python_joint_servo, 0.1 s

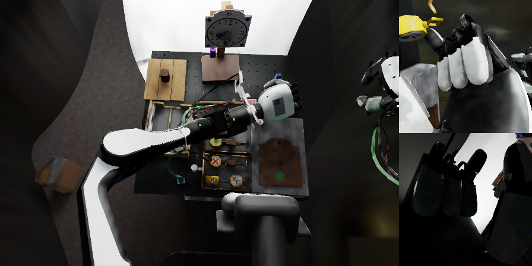R joints -2 -24 41 -85 -23 22, 460 -284 232, 38 53 -76, -92 18 -34, 26, tips 41 96 68, 43 49 76, 23 76 1, 39 72 -12, 53 71 -25. L joints 32 -101 94 29 -41 88, 528 -126 62, 31 -40 -86, 11 -89 45, 33, tips 33 -102 76, 36 -46 84, 15 -76 10, 30 -76 -4, 44 -76 -15. Camera 114 81 784, 36 2 -93, 6 -100 0
right.servo_j([-0.039, -0.413, 0.721, -1.483, -0.402, 0.388])
right.gripper.move(0.026)
right.move_thumb(0.041, 0.096, 0.068)
right.move_index(0.043, 0.049, 0.076)
right.move_middle(0.023, 0.076, 0.001)
right.move_ring(0.039, 0.072, -0.012)
right.move_little(0.053, 0.071, -0.025)
left.servo_j([0.557, -1.769, 1.641, 0.498, -0.718, 1.539])
left.gripper.move(0.033)
left.move_thumb(0.033, -0.102, 0.076)
left.move_index(0.036, -0.046, 0.084)
left.move_middle(0.015, -0.076, 0.010)
left.move_ring(0.030, -0.076, -0.004)
left.move_little(0.044, -0.076, -0.015)

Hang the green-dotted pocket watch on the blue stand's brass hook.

right.gripper.move(0.032)
left.servo_j([0.551, -1.764, 1.634, 0.486, -0.711, 1.546])
left.gripper.move(0.000)
